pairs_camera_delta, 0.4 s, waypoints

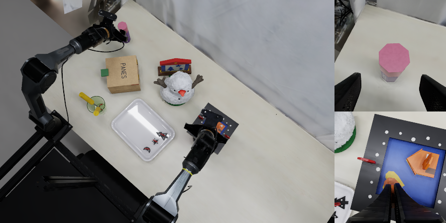R 153 70 1077, 14 -14 98, 93 36 -8, 2. L -232 -374 1254, 26 -39 89, 91 39 -10, 70. Camera 1273, 0 -24 -97

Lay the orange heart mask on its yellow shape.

R: position x=+4 y=-5 z=+15 rotation rx=+0.5 ry=-0.2 rz=+1.1 grip=-2 | L: position x=+0 y=+0 z=+0 rotation rx=+0.0 ry=+0.0 rz=+0.1 grip=+1
